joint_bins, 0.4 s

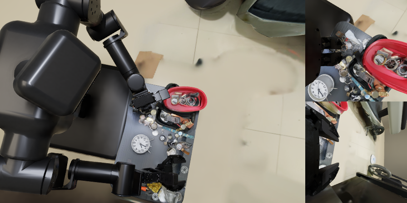R joints 9 -8 2 -101 -5 32 6, 484 -225 179, 80 13 -58, 16 -99 -1, 82. L joints -4 19 -50 -87 98 8 71, 223 56 47, 0 0 -100, 54 -84 0, 12. Camera 295 -72 1277, -3 13 -99, 98 19 -1

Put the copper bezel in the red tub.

128 128 128 128 128 128 128 255 124 125 127 143 127 130 118 40
